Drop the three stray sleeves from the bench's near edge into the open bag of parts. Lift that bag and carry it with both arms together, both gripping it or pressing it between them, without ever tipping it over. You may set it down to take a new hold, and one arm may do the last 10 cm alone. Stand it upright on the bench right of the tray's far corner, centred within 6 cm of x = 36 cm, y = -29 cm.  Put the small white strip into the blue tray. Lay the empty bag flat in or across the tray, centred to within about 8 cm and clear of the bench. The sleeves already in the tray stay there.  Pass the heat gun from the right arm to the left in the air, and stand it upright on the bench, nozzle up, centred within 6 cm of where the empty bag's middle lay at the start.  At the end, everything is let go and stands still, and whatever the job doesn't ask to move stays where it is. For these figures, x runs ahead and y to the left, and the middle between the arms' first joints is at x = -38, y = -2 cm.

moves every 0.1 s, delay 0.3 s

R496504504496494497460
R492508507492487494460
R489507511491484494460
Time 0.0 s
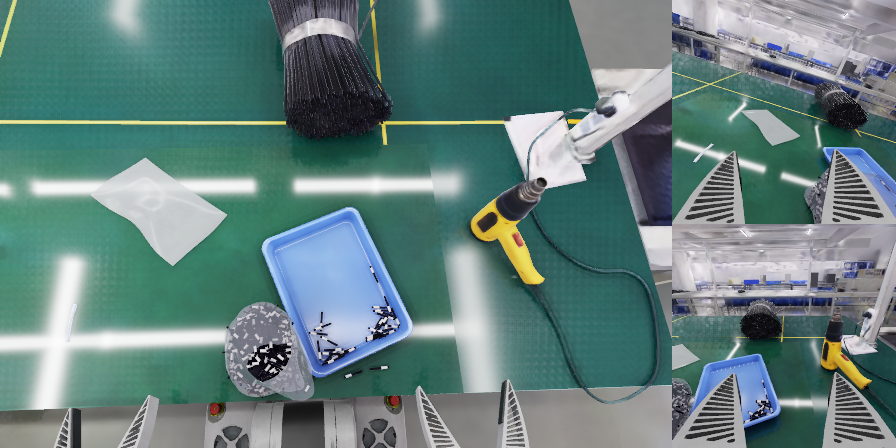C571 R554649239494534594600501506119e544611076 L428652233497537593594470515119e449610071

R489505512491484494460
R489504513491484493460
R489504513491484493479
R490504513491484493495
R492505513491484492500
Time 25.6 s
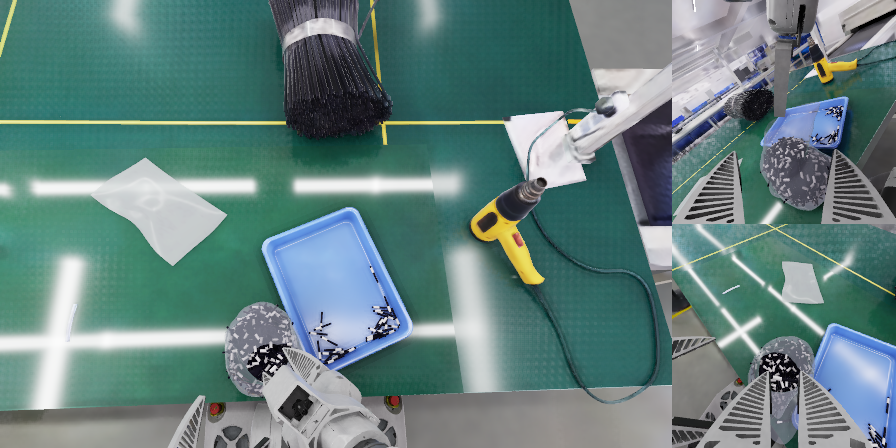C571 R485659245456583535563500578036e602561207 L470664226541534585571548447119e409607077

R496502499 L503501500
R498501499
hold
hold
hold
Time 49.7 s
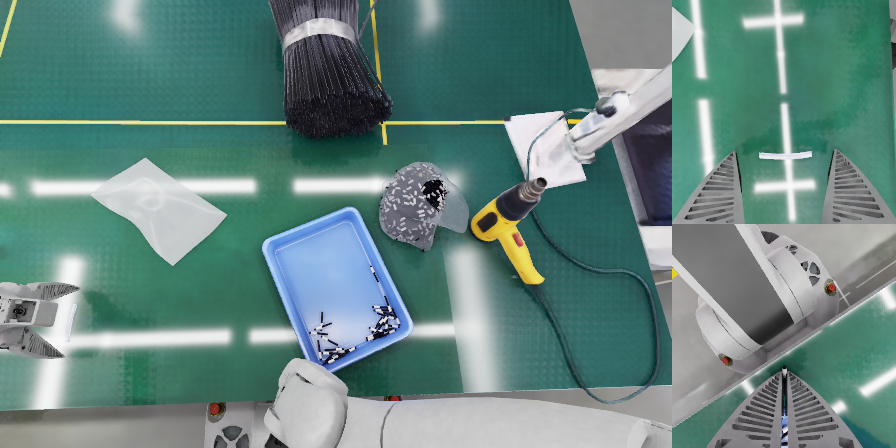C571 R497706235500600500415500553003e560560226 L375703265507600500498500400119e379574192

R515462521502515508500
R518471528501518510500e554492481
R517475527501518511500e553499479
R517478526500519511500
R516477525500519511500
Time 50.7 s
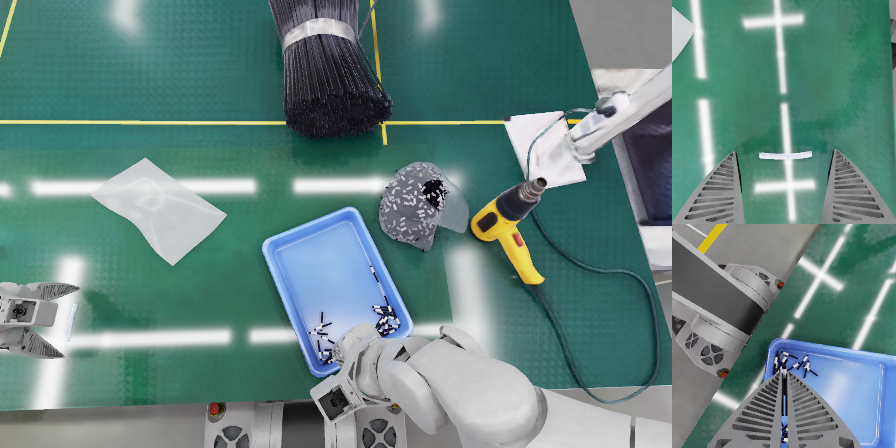C571 R511679249477597506450483585003e594550211 L375703265507600500498500400119e379574192

R516476527501518510500e526515472
R518477528501518510500e524517472
R519478527500519511500
R519479527501519511500
R521481528501518510500
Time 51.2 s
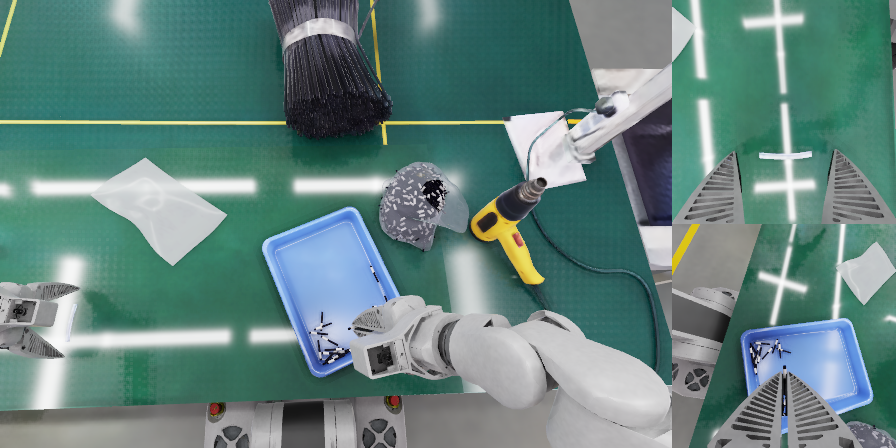C571 R519667262463592515482477596003e608554198 L375703265507600500498500400119e379574192

R521484529501518509500
R522486531501518509500
R522489531501517509500
R522492531501516509500
R522497530500515509500
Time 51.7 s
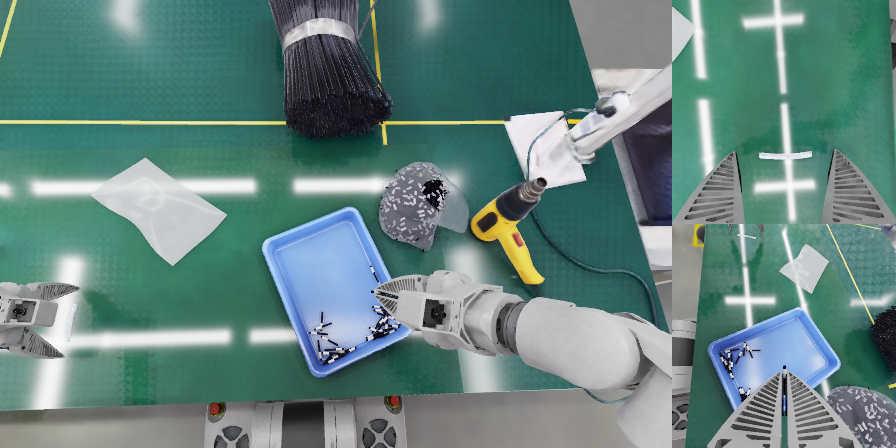C571 R528659275455584528517477596003e616561188 L375703265507600500498500400119e379574192

R521498531500515509500
R521500531501515509500
R521502530501514508500
R521502529500514508500
R521502530500514508500
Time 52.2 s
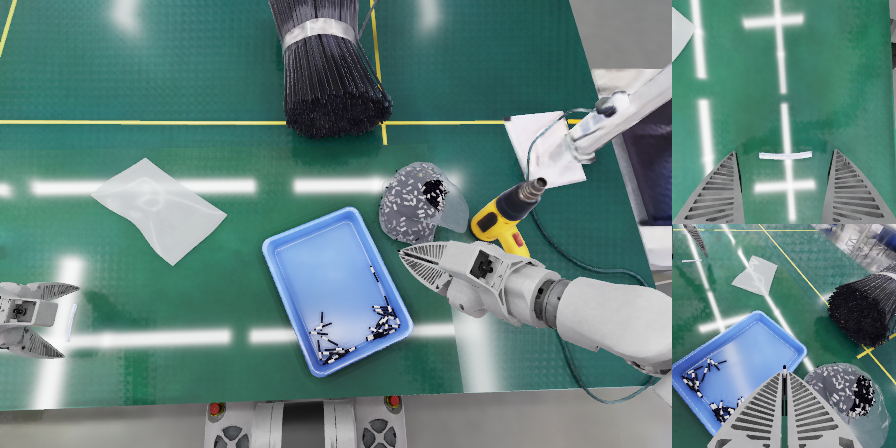C571 R539656291452577542546482587003e618566184 L375703265507600500498500400119e379574192

R521502530501514508500
R521503530501514508500
R512502518500508505500
R510502516500506504500
R510499519501508505500
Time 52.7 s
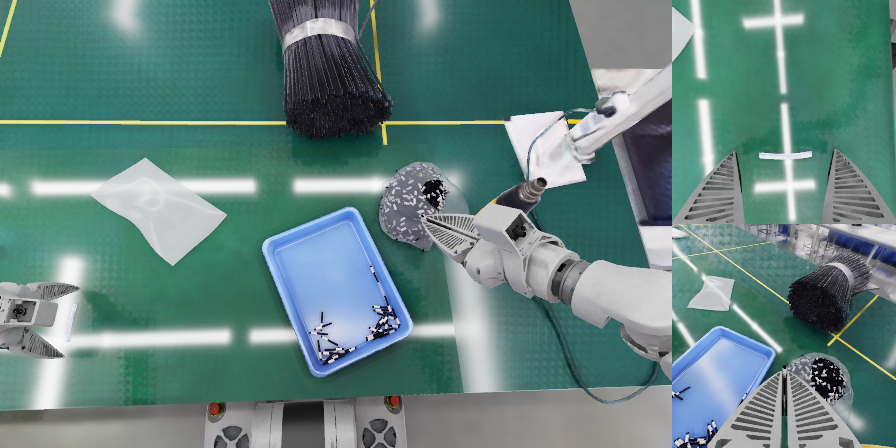C571 R549657306454570554569490572003e618570185 L375703265507600500498500400119e379574192

R512500519501509504500
R506500511501505503500
R504499510501503502500
R505499511501504503500
R505498511501504503500
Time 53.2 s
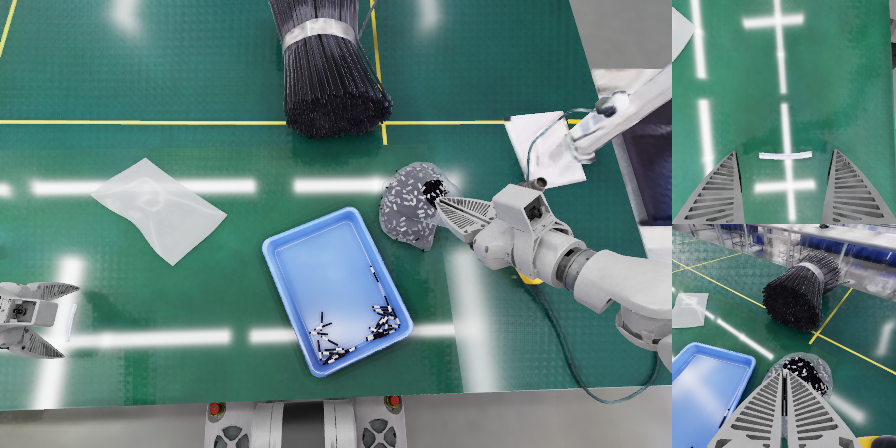C571 R555658314457567560579496561003e617572187 L375703265507600500498500400119e379574192

R504499509500503502500
R503498508500503502500
R502499507501503502500
R502499506
R502498507501502501500
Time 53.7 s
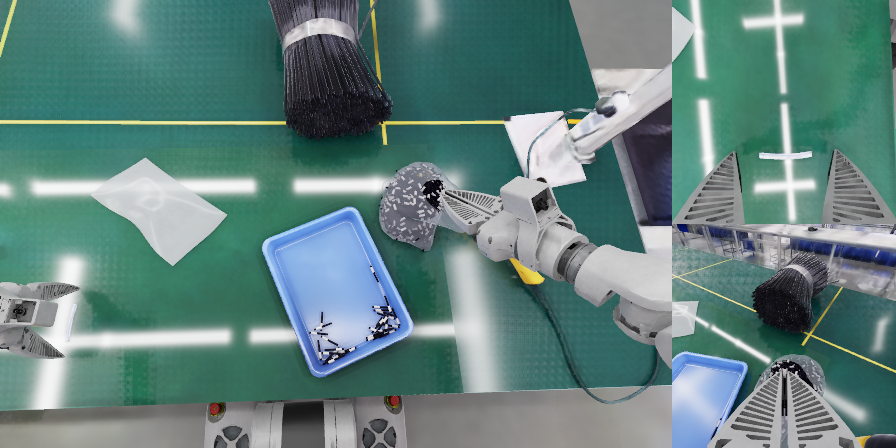C571 R558658319458566563583499556003e616573188 L375703265507600500498500400119e379574192

R502497507501502502500
R501498505
R499498503
R498497502
R498497503
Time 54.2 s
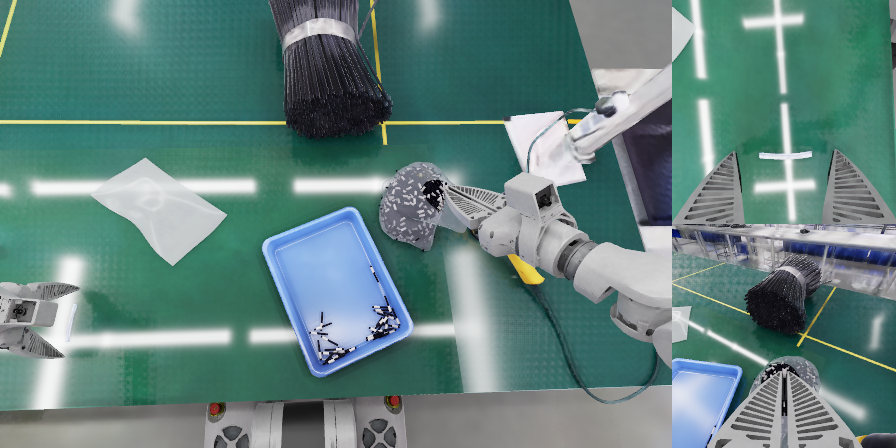C571 R560659321460565565585500553003e616573188 L375703265507600500498500400119e379574192

R498497503
R497497502
R498498501
R499498501
R499499500
hold
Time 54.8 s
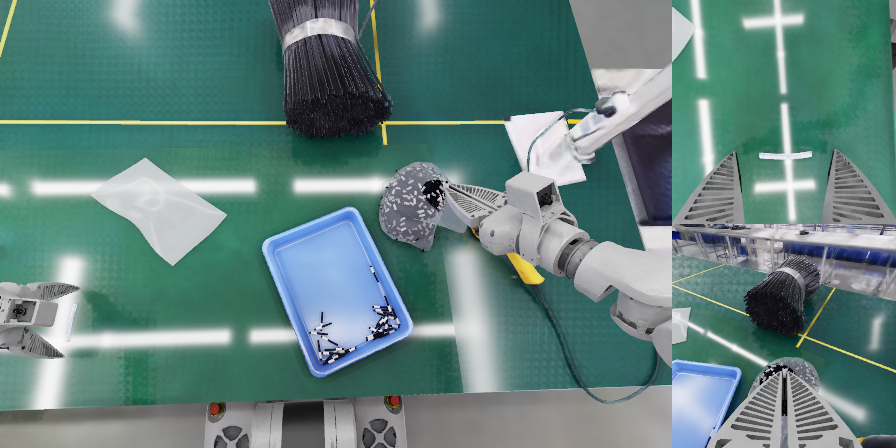C571 R560658321459564565585500553003e616574189 L375703265507600500498500400119e379574192

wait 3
R500500500500500500511
R500500500500500500511
R500500500500500500507
hold
hold
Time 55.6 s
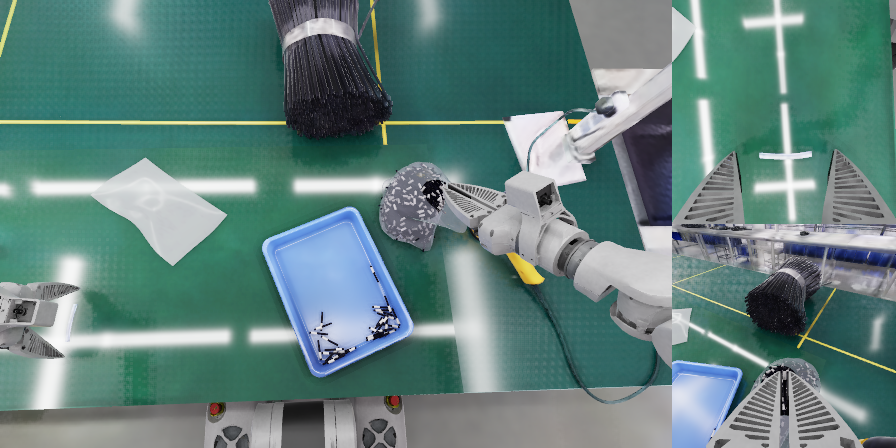C571 R559658321459564565585501553009e616574189 L375703265507600500498500400119e379574192

hold
R508495489499503499500
R515490478498505499500
R519488472497505499500
R520486473497505499500
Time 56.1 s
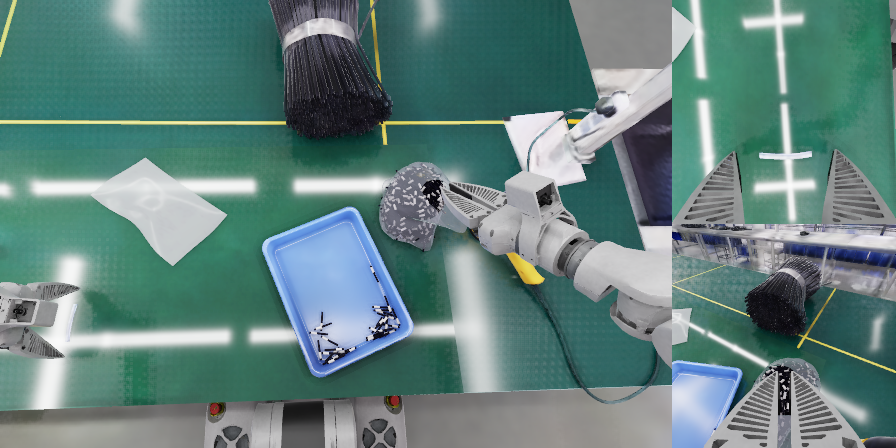C571 R560658321460564565585500552013e616574187 L375703265507600500498500400119e379574192

R521486472497506498500
R521486472497506498500
R520486472497505499500
R521487473498505499500
R524475485500506499500
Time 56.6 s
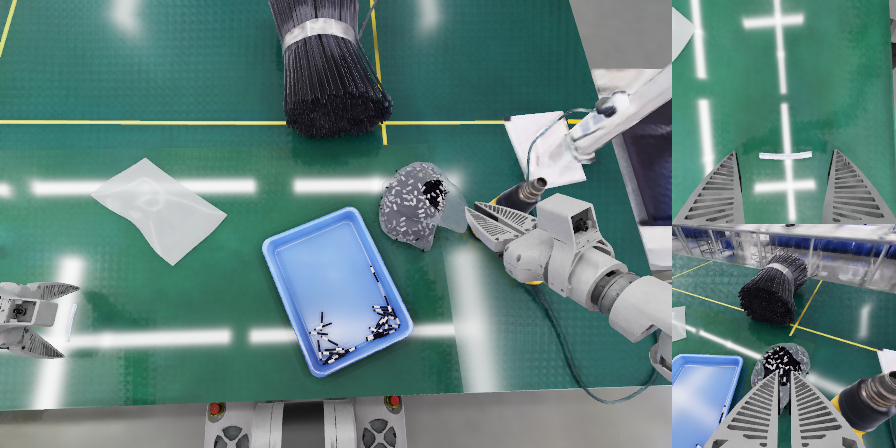C571 R568652308467568565590501544013e621574174 L375703265507600500498500400119e379574192

R529464494502506498500e501486483
R537465505502506498500
R538470515502506499500
R533488514500504499500
R527501509498503498500
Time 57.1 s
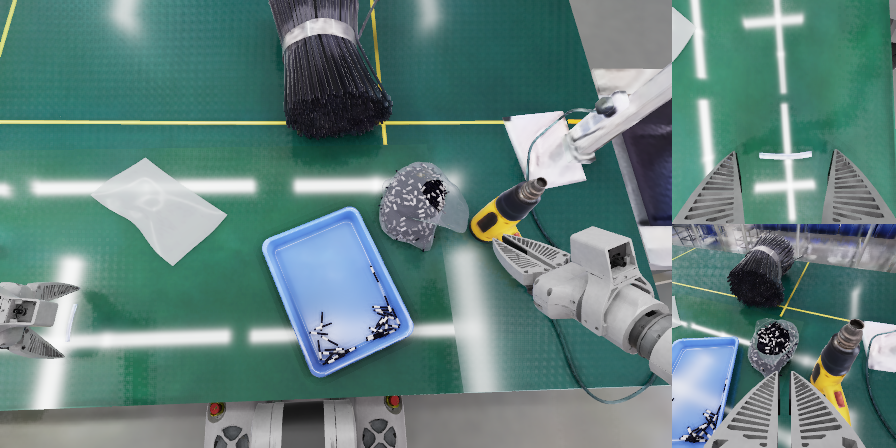C571 R580650296474573563593502536013e622572164 L375703265507600500498500400119e379574192

R522506506498502499500e500497509
R513505502e499505505
R512510499497501500500
R511507501
R511504503499501499500
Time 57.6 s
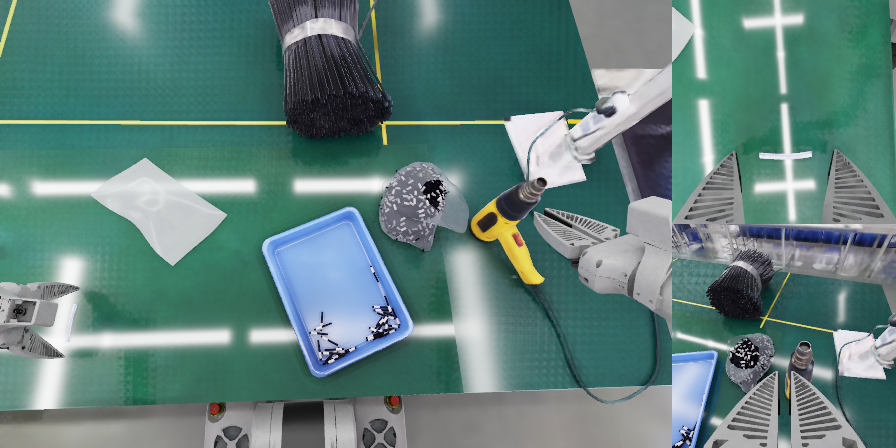C571 R593643303479572566595500531013e622567167 L375703265507600500498500400119e379574192

R509503502
R507501502
R506500503499501500500
R506500503
R506501502e499503503
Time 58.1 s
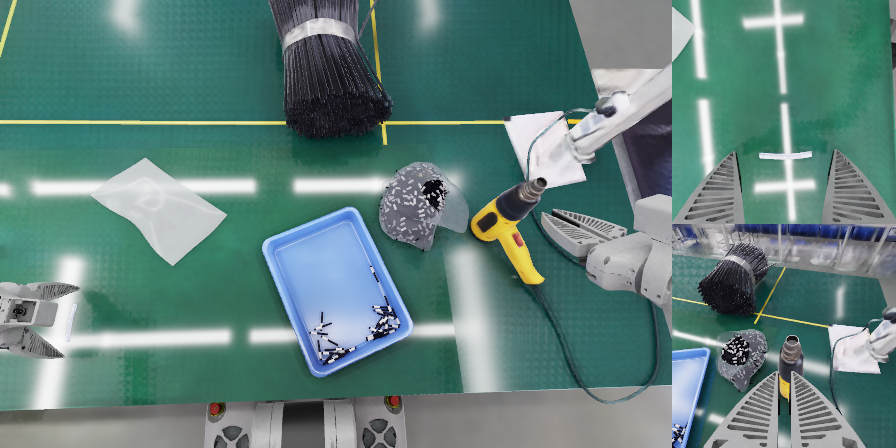C571 R597645304480574565596501529013e622566168 L375703265507600500498500400119e379574192

R506501502e500504502
R506508497
R504506496
R502502498
R501501498
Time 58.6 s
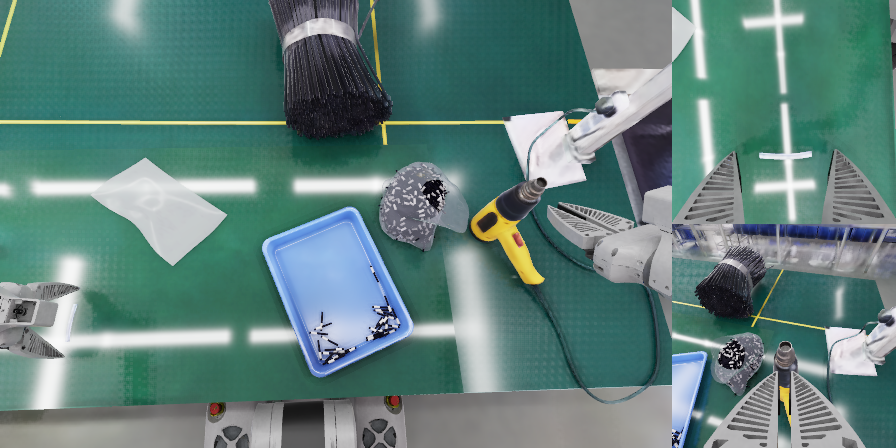C571 R600644306480574565596501528013e622566170 L375703265507600500498500400119e379574192

hold
hold
hold
hold
hold
L500503500
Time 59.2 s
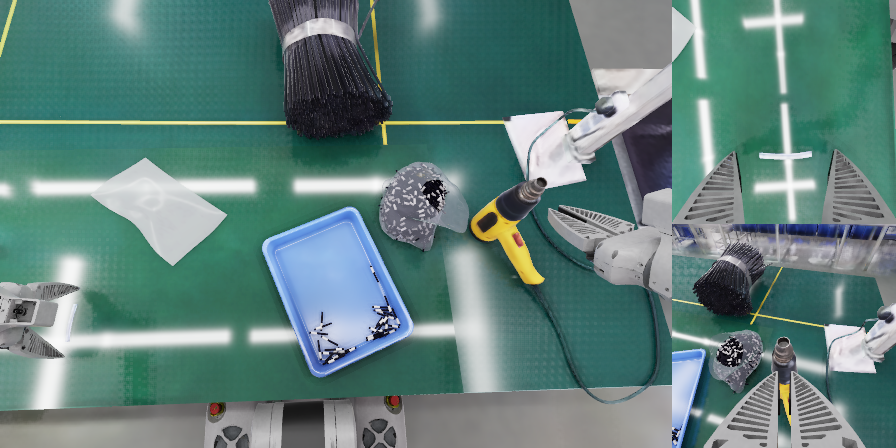C571 R600645306480574564596501528013e622566170 L375703265507600500498500400119e379574192

L500505500
L501507499
L501507499
L500505499
L500505499
L500505499
L501504499e503497504
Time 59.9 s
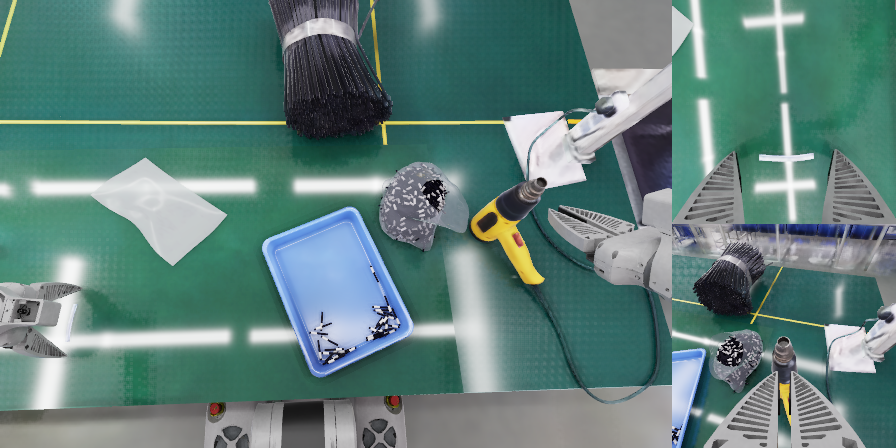C571 R600645306480574564596501528013e622566170 L375705265507600500498500400119e380575193

L501502499e503496504
L501497504
L501498503
hold
hold
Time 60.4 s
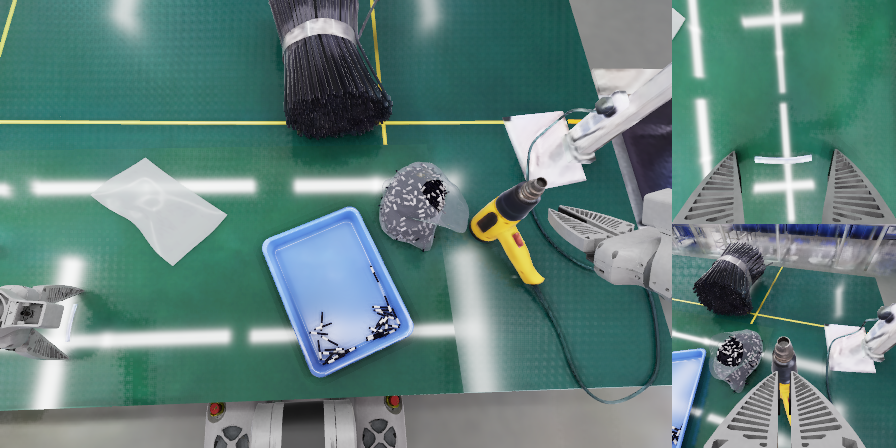C571 R600645306480574564596501528013e622566170 L375706264507600499498499400119e381575194

hold
hold
hold
hold
L500500500500500500460
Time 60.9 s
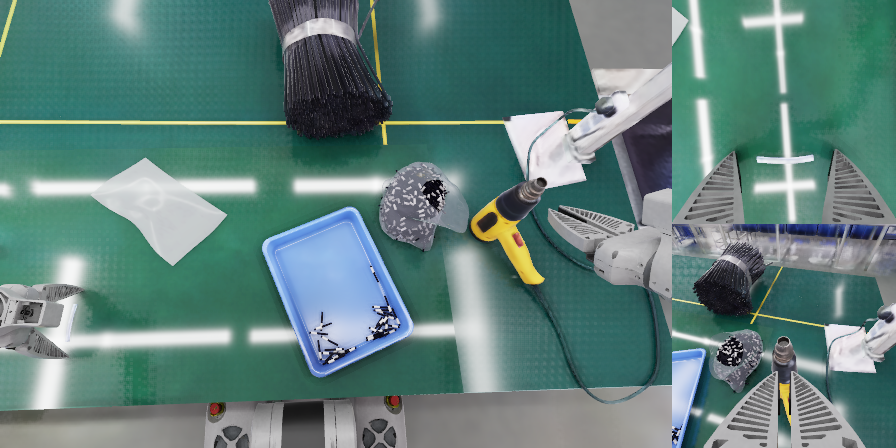C571 R600645306480574564596501528013e622566170 L375706265507600500498500400119e381575194

L500500500500500500460
L500500500500500500465
L500499499500500500489
hold
hold
hold
